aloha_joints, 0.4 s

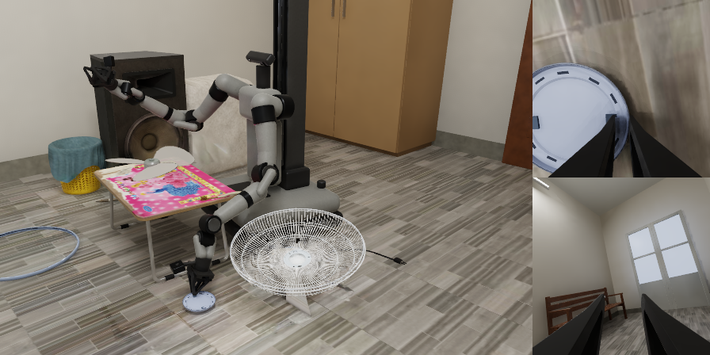R joints -24 32 15 -103 69 7 -27, 655 -294 737, 69 40 60, 61 -76 -20, 36. L joints -8 20 2 -68 6 52 -18, 509 350 29, 31 -2 -95, -2 -100 1, 13. Torso joints 18. Base. Camera 994 1695 968, -47 -81 -34, -87 50 0
[-0.134, 0.352, 0.031, -1.192, 0.098, 0.909, -0.311, 0.14, -0.415, 0.554, 0.261, -1.792, 1.207, 0.127, -0.463, 0.39, 0.018, 0.000, 0.000, 0.000]

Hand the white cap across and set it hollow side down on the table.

[-0.125, 0.362, 0.030, -1.215, 0.105, 0.921, -0.308, 0.00, -0.415, 0.554, 0.261, -1.792, 1.207, 0.127, -0.463, 0.40, 0.018, 0.000, 0.000, 0.000]
